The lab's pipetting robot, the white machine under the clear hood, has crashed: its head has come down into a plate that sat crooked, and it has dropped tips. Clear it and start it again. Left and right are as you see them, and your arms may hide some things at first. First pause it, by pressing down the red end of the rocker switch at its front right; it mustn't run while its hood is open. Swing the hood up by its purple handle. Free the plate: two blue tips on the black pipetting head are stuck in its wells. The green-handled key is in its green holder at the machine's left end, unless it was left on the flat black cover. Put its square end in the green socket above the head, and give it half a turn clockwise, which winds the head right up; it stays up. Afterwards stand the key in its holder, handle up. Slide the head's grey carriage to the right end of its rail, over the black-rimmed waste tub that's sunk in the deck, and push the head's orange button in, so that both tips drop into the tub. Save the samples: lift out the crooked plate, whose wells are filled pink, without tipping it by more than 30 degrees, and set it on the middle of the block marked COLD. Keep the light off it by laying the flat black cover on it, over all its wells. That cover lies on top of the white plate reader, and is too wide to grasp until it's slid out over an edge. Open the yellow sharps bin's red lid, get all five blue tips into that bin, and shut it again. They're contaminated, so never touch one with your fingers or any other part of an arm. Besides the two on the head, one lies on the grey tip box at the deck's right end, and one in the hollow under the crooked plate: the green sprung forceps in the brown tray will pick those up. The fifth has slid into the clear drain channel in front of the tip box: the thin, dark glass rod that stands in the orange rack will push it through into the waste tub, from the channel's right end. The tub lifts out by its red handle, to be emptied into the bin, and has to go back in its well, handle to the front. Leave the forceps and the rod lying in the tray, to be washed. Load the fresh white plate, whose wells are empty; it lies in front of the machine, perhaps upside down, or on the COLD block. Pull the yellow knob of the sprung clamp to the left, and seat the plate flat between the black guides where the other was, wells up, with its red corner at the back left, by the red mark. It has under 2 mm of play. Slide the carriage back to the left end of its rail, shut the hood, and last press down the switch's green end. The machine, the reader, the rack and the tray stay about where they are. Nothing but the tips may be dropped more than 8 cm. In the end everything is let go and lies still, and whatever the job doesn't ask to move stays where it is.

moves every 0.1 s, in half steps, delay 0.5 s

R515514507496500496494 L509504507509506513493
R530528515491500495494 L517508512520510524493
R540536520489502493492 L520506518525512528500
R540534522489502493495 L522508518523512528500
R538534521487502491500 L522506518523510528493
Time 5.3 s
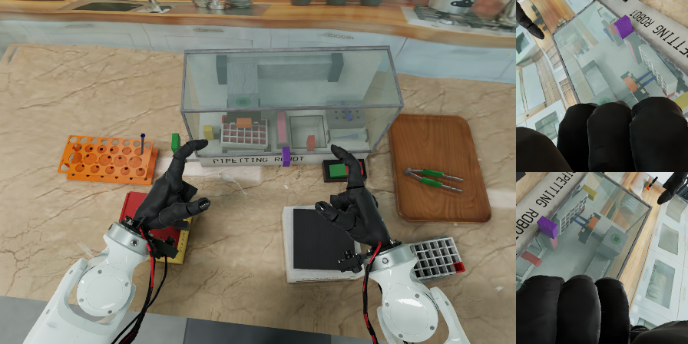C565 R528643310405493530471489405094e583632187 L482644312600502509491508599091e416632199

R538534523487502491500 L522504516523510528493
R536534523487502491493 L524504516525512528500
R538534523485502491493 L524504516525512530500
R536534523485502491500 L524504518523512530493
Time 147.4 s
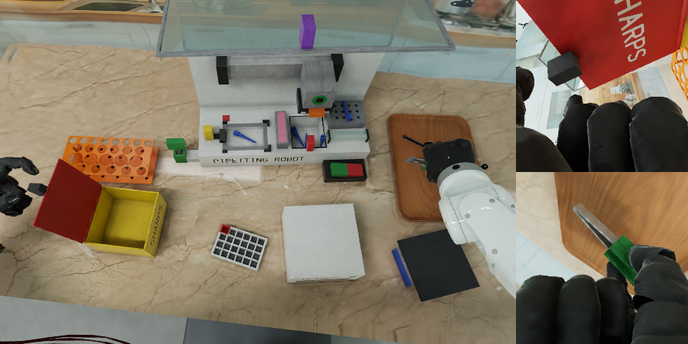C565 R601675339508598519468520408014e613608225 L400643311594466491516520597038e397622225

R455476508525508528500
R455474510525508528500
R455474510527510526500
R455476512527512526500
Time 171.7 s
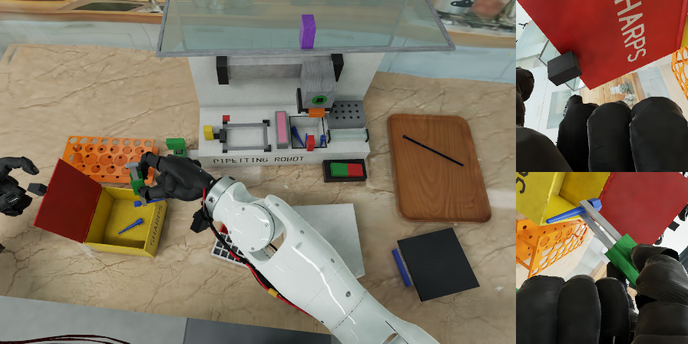C565 R445651316405509472526480406017e555635239 L400643311594466491516520597039e397622225

R481502492500492502500
R479502494500494500500
R481500492500494500500
R481500492500492502500
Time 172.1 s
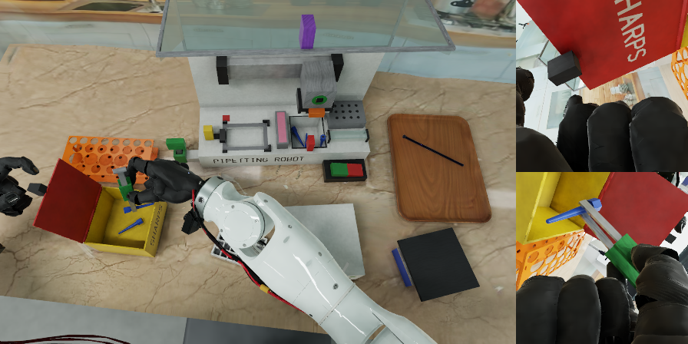C565 R440653314407508465533478408017e551634241 L400643311594466491516520597039e397622225

R481500494500492502500
R484500496
R489498495
R494498497
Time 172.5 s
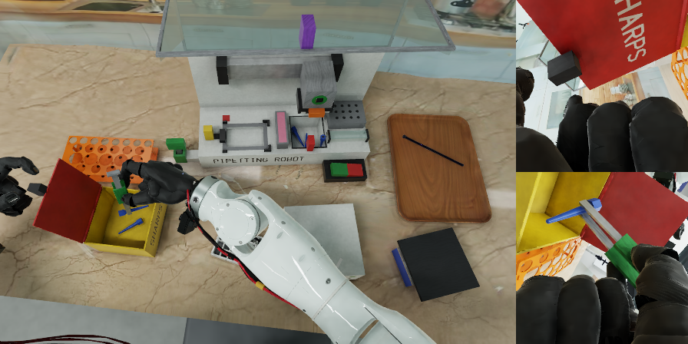C565 R437654313408507461537478410017e548632243 L400643311594466491516520597039e397622225

R496496498
R496496498
R496494498
R496494498
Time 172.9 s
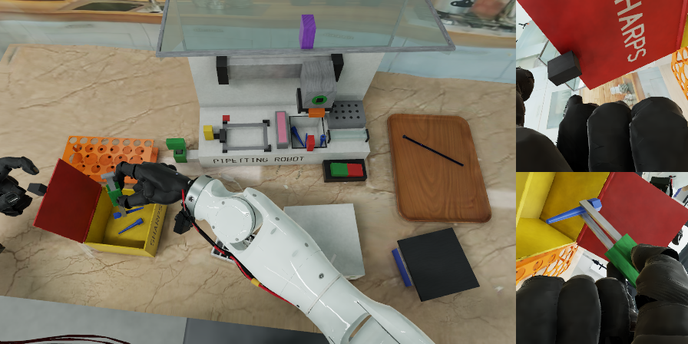C565 R435655312409506458539477411017e546632244 L400643311594466491516520597039e397622225

R496496498
R498496498
hold
hold
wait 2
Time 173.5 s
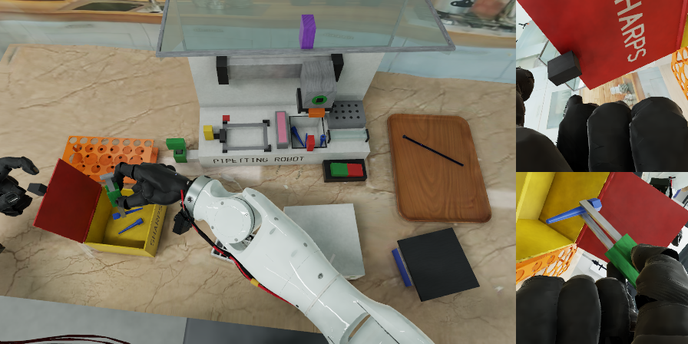C565 R435655312409506458540478411017e546631244 L400643311594466491516520597039e397622225

R500502500498500500514
R500502500498500500511
hold
hold
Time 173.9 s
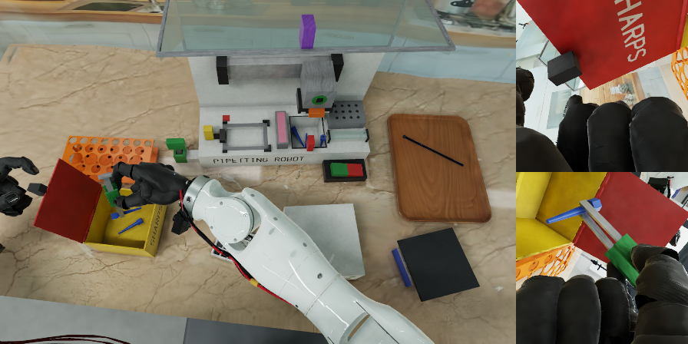C565 R434654312410506458540478411017e546631244 L400643311594466491516520597039e397622225

hold
hold
hold
hold
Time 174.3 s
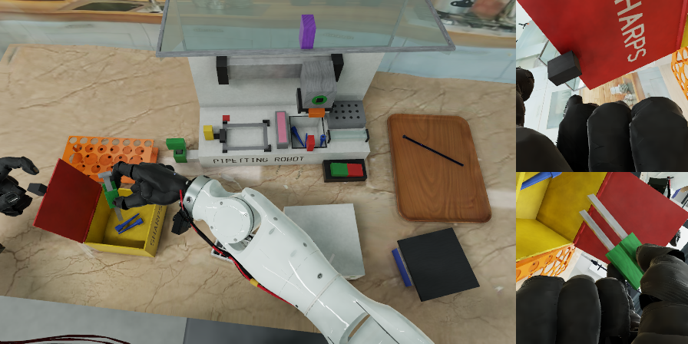C565 R434654312410506458540478411023e546631244 L400643311594466491516520597039e397622225

R500500500500500500485
R500500500500500500485
hold
hold
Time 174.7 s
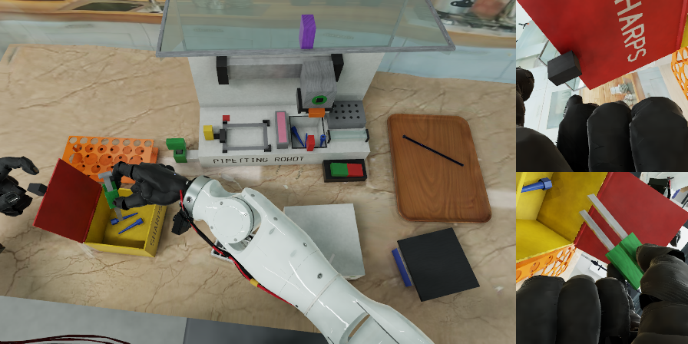C565 R434655312410506458540478411023e546631244 L400643311594466491516520597039e397622225

hold
hold
hold
hold
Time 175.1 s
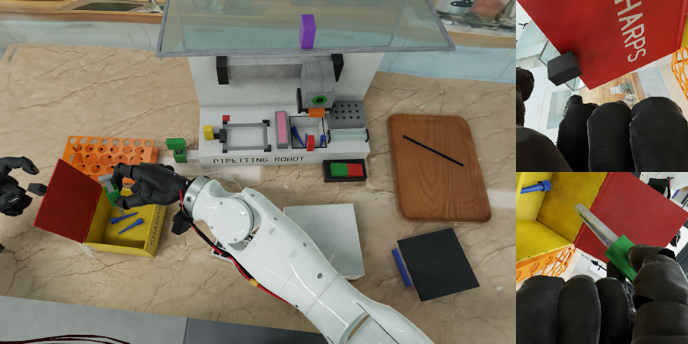C565 R434655312410506458540478411013e547632244 L400643311594466491516520597039e397622225

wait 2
R524484504503502488500
R547468508506504475500
R557462507510504477500
R555470505510502479500
R557480507508502479500
R557482509508504479500
R557486509508504479500
R557488509508502481500
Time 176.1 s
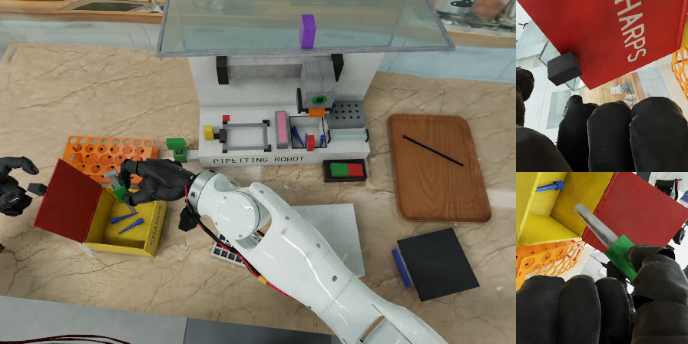C565 R440651313410517460535474410013e553632244 L400643311594466491516520597039e397622225

R559490508508502481500
R559492510508502481500
R559494510508502481500
R559496510506504481500
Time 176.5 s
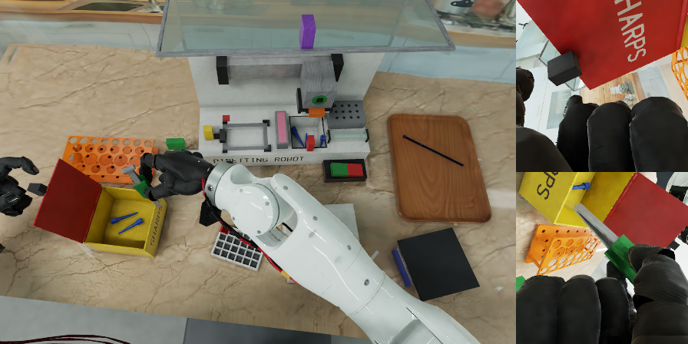C565 R451648314413532463529473408013e563631244 L400643311594466491516520597039e397622225

R559496508506504483500
R557498509506502483500
R559500510506502483500
R559500510506502483500
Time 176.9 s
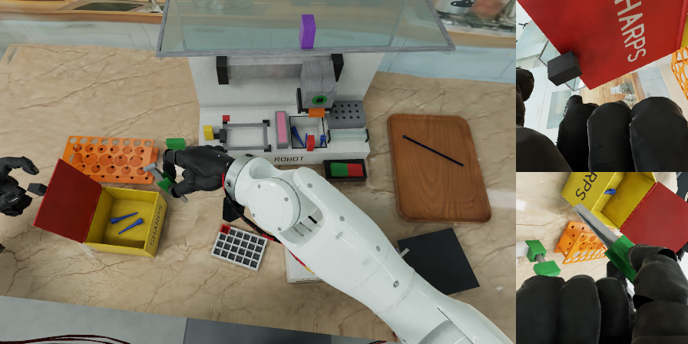C565 R464647316418547466524474406013e573629245 L400643311594466491516520597039e397622225

R559500510506502483500
R559502510506502483500
R559502510506504483500
R559504508506504483500
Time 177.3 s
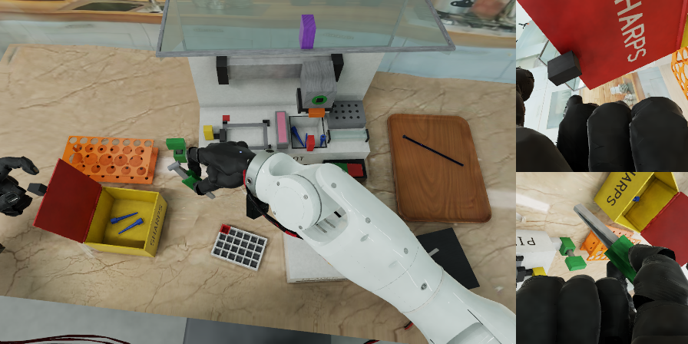C565 R475647317424558470519475405013e580626246 L400643311594466491516520597039e397622225

R557504507506502483500
R559506507504502484500
R557508507504502484500
R557508507504502484500
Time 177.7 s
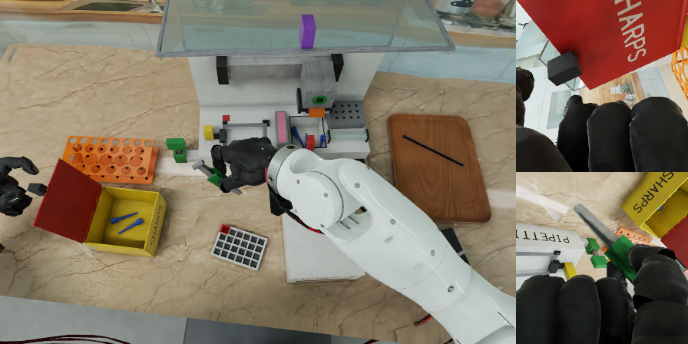C565 R486648319430566473515476404013e587623245 L400643311594466491516520597039e397622225

R557508507505500485500
R559510507505500485500
R559510507504502484500
R557510505504502484500
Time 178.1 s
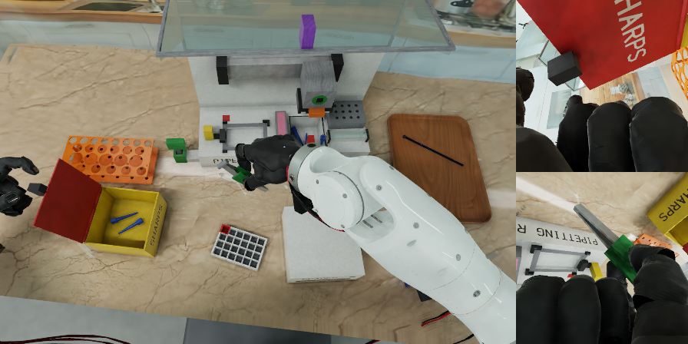C565 R497649320438575477510478403013e593619244 L400643311594466491516520597039e397622225

R555510505505500485500
R557512505505500485500
R557512505505502485500
R557514503505500485500
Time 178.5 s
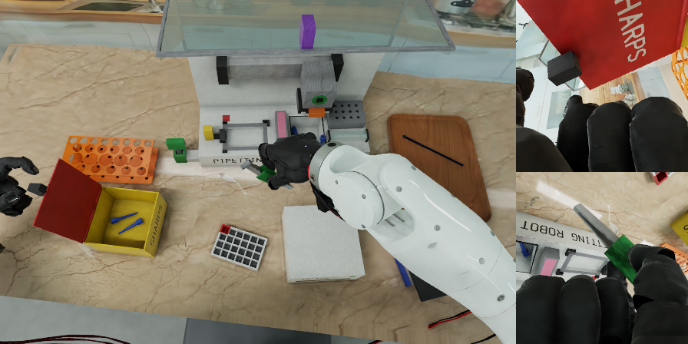C565 R509651322446581479507480402013e599616242 L400643311594466491516520597039e397622225

R557514503503500486500
R557514505503500486500
R557514505505500485500
R559516505505502485500
